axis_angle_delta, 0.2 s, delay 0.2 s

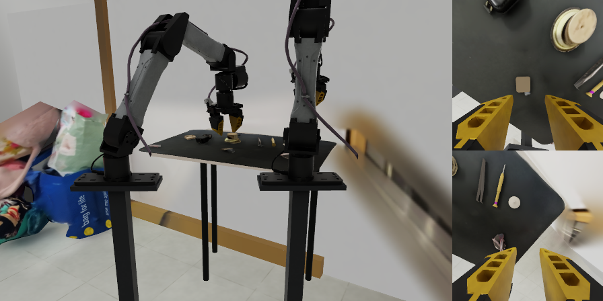R 323 -321 162, 22 -7 -97, 23 -97 12, 34. L 333 -46 70, 7 -5 -100, 50 -86 8, 47. Camera -806 -43 312, 96 0 -27, 0 -100 0

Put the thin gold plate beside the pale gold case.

right position: 0.0 0.0 0.0; gripper: 3.4
left position: -0.9 0.4 -0.8; rotation: 0.51 0.82 -0.26 2.0; gripper: 4.8
